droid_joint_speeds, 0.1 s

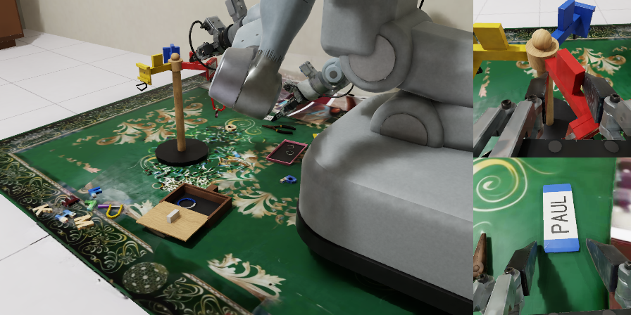R joints -47 38 -44 65 69 14 7, 439 -375 12, 70 12 -70, 17 -99 0, 52. L joints 53 -61 27 -115 -47 22 -58, 478 22 325, 87 -13 -47, -15 -99 0, 32. Camera -365 993 696, 51 -71 -48, -81 -58 -1

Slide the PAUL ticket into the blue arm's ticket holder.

[0.01, 0.01, 0.00, 0.00, 0.01, 0.00, 0.01, 0.89, -0.10, 0.78, -0.10, -0.12, -0.19, -0.15, 1.01, 0.68]
